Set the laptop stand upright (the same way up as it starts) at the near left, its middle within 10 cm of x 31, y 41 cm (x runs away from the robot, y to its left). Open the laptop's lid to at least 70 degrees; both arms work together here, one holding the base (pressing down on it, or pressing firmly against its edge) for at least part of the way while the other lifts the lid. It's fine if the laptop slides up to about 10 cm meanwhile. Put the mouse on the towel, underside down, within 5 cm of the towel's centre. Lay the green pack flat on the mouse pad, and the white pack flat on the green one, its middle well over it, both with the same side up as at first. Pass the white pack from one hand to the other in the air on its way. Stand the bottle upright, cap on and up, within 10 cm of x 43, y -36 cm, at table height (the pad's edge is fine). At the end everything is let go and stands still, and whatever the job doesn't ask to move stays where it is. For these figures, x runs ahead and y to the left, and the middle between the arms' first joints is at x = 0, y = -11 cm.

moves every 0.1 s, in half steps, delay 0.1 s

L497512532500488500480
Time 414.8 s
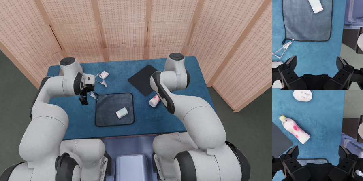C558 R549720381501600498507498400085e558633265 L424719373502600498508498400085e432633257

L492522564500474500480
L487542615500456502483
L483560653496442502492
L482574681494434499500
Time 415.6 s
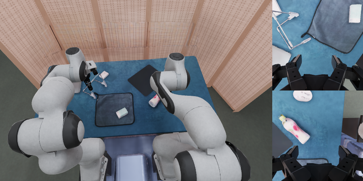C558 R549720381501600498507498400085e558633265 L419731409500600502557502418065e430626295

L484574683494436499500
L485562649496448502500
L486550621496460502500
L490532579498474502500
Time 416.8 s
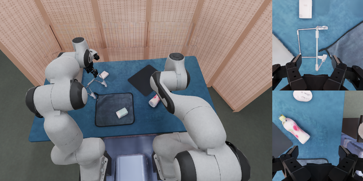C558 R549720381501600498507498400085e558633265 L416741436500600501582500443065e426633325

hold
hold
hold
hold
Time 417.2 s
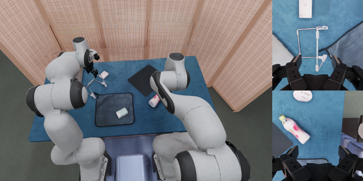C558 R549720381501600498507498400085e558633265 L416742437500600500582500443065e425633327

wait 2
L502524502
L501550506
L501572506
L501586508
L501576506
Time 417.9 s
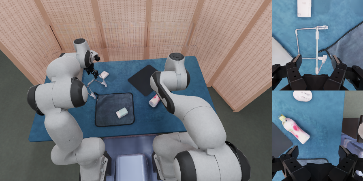C558 R549720381501600498507498400085e558633265 L416747437500600498582499443065e425634329

L500560504
L500534502
L500514502
L500506500506498501460
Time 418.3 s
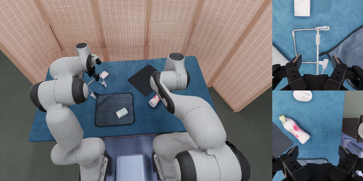C558 R549720381501600498507498400085e558633265 L416755437501600497582498442065e424637334

L500504500506498503460
L500504500506500503460
L500504500506500501460
L502504498504500500460
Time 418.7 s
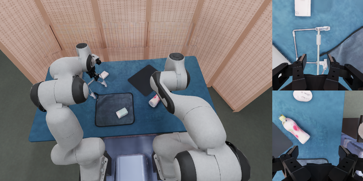C558 R549720381501600498507498400085e558633265 L416755438500600498582499443041e424637334

L502504498504500500464
L502504498504500500472
L502504498504500500481
L500502496504500500490
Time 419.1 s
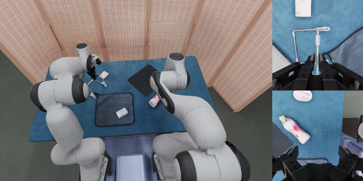C558 R549720381501600498507498400085e558633265 L416756438500600499582499443008e424637334

L501502494502500500494
L501484494502500500494
L501466494500500500494
L500440496
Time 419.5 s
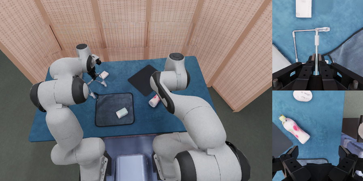C558 R549720381501600498507498400085e558633265 L416756438500600500582500443005e424637333

L500414496
L499422494
L499438494
L500460496
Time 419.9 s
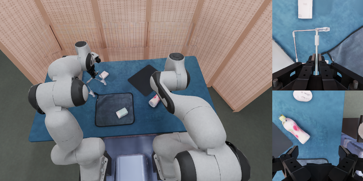C558 R549720381501600498507498400085e558633265 L416748438499600502582502442005e425635330

L500478498
L500486498
L500486500
L500486502
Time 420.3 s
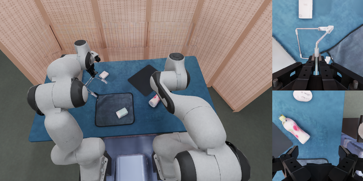C558 R549720381501600498507498400085e558633265 L416747437499600501582501442005e425634328

L500486504
L500490504
L502496502
hold
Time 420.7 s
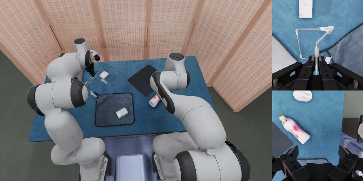C558 R549720381501600498507498400085e558633265 L416745437500600500582500443005e425634328

hold
hold
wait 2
L478502476
L458502452
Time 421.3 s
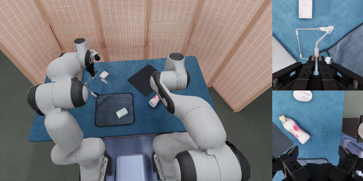C558 R549720381501600498507498400085e558633265 L416744437500600500582500443005e425634328

L430500413
L407496380
L395492359
L392490349506500501495
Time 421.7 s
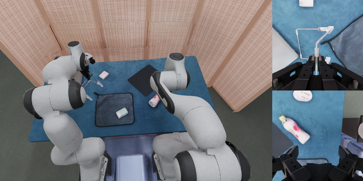C558 R549720381501600498507498400085e558633265 L404745426500600497582498443005e424631321

L396490347508500501495
L402492348508500501495
L406492350508500501495
L406494354508502503495
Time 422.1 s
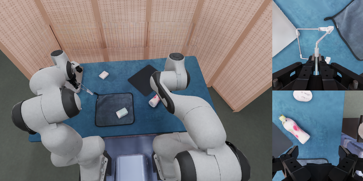C558 R549720381501600498507498400085e558633265 L388744407501600497582497444005e423627309

L406496356508502503495
L404496356508502505495
L399496358505504507495
L399496358505504507495
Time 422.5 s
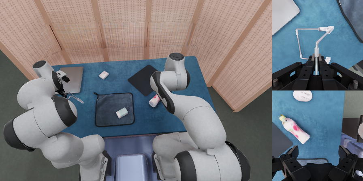C558 R549720381501600498507498400085e558633265 L371744384503600498583496444005e424625295

L399500360505504507495
L399504362503504506495
L421526388503504508495
L440544416503504508495
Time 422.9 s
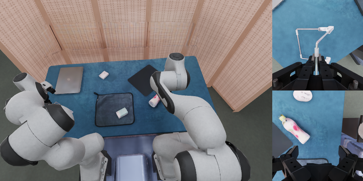C558 R549720381501600498507498400085e558633265 L356744366503600499583497444005e424625288

L470556455503504508495
L488562481501504506495
L494556495499504506495
L494550499497502506494
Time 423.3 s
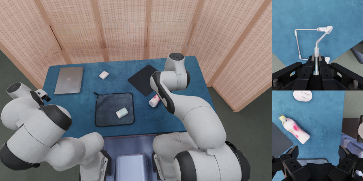C558 R549720381501600498507498400085e558633265 L351749358502600501583498444005e423625287

L494544499
L494538499
L496536496
L497534494
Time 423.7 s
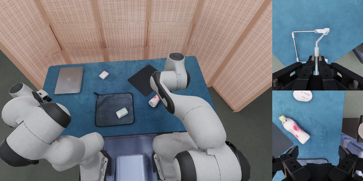C558 R549720381501600498507498400085e558633265 L351752359501600501582499443006e422625289

L501532490498502502540
L503530486498502502540
L503530486498502502540
L501524490500500504535
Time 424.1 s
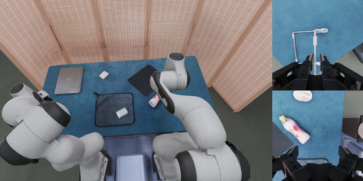C558 R549720381501600498507498400085e558633265 L351753358502600500582498443020e422625290

L498518496502500504527
L496514496502500504519
L496514496502500504511
L496514496
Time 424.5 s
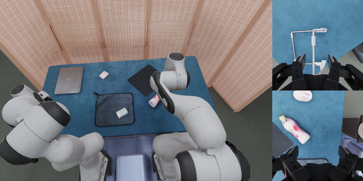C558 R549720381501600498507498400085e558633265 L352754358502600500582498443050e421625290

L498512496
L498510496
L498504498
hold
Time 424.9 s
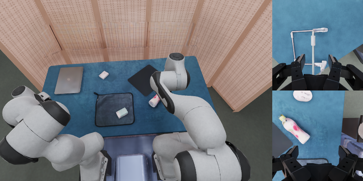C558 R549720381501600498507498400085e558633265 L351756357501600501583500444051e421625291

hold
hold
hold
hold
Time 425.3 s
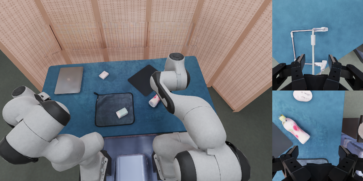C558 R549720381501600498507498400085e558633265 L351756357500600500582500443051e421625291

R474520499500496500500 L500470502
R446538499500490500500 L500444500
R402570498500482500500 L500408500
R368598497500478500500 L502380498
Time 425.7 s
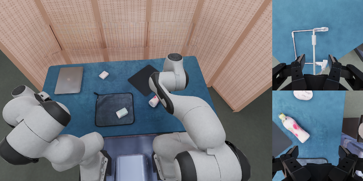C558 R546722381501600498510498401085e558632266 L351754358500600500582500442051e422625289

R350616497500476500500 L504382496
R346624497500476502500 L507398495
R348624497498476502500 L509434493
R349622499498476502500 L511464493
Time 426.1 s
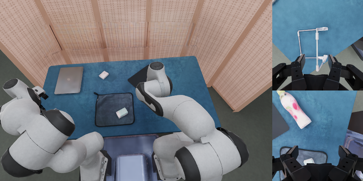C558 R524736380501600500524500403085e557629274 L350739358499600501581502442051e427626282

R347622501498476502500 L511484495
R345624501498476502500 L511492495496496498500
R341624503496476502500 L506492497
R337624504496476502500 L504492498
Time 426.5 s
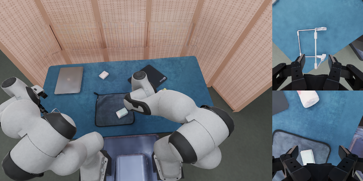C558 R504752379501600502538501408085e552626291 L351737357500600500582501443051e429626280

R345618507496478502500 L502492500
R352616510496480502500 L500494500
R378598510496484502500
R403580511496488502500
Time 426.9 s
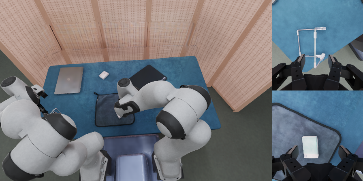C558 R483766378501600502550501413085e542627311 L351736357500600500582500443051e429626279

R437554510496494502500
R461534508
R477520508
R483512506
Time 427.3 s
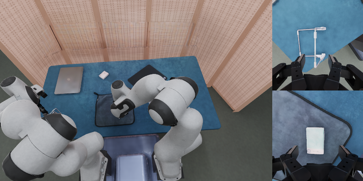C558 R475773379501600499553499415085e536630322 L351735357500600500582500443051e429626279

R487510505
R490510503
R490510501
R492508499
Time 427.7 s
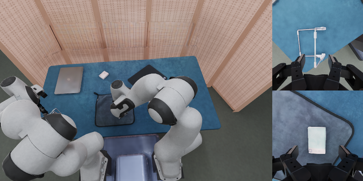C558 R474774379500600500553500415085e536631324 L351735357500600500582500443051e429626279

R494506499
hold
hold
hold
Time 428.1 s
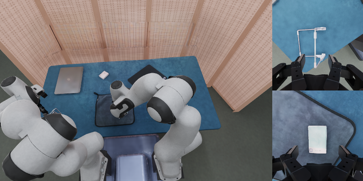C558 R473775379500600499553499415085e535631325 L351735357500600500582500443051e429626279

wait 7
R500528502
R499558506
R500580504
R500596502
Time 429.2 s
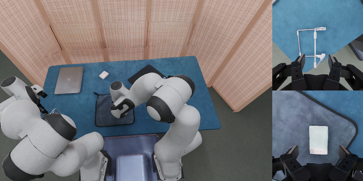C558 R473777380500600501553501415085e534632327 L351735357500600500582500443051e429626279

R498584502
R496564504
R493538507
R493518509
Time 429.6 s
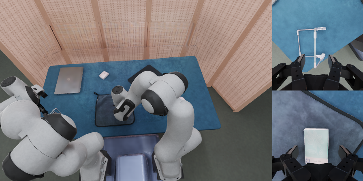C558 R473788379500600500553499415085e530637335 L351736357500600500582500443051e429626279

R495508510
R497504508
R499504506
R500506502
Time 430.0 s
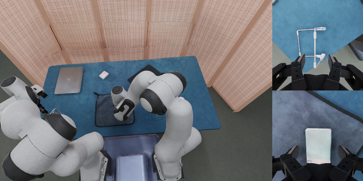C558 R472789380500600500553500415085e529638336 L351736357500600500582500443051e429626279

R500506500500500500460
R500506500500500500460
R500504500500500500460
R500502500500500500460
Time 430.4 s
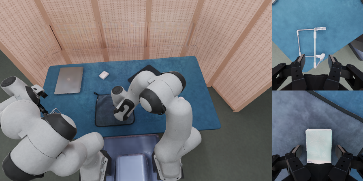C558 R472790380500600500553500415068e529639337 L351736357500600500582500443051e429626279

R500500500500500500460
R500498500500500500460
R500498500500500500460
R500500498500500500460
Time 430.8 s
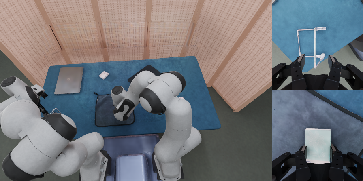C558 R472790380500600500553500415044e529639337 L351736357500600500582500443051e429626279

R500482498500500500460
R502464498
R502436498
R502412496
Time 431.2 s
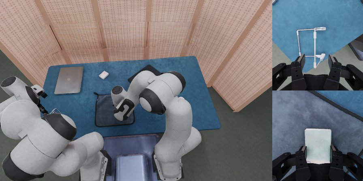C558 R472789380500600500553500415044e529638336 L351736357500600500582500443051e429626279

R509420495
R517440494
R521464492
R523482486496496498490
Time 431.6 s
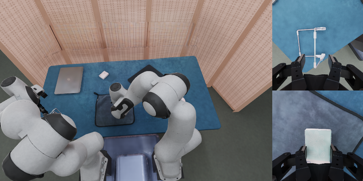C558 R469781382499600502552502414044e532635331 L351736357500600500582500443051e429626279

R523488486494496497490
R521490486494498497490
R517488490
R511488493
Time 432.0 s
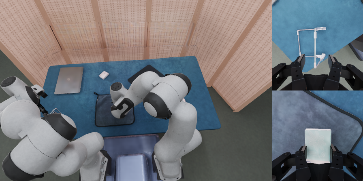C558 R471780381499600500552500415044e533634330 L351736357500600500582500443051e429626279

R506490497
R502494498
hold
hold
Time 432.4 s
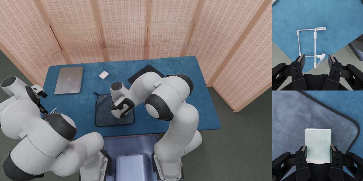C558 R473778380500600500553500415044e534633328 L351736357500600500582500443051e429626279

R498504502
R498504502
R498504502
R498504502
R498504502
R498504502
R498504502
R498504502
R515502530
R534502560
R562500605
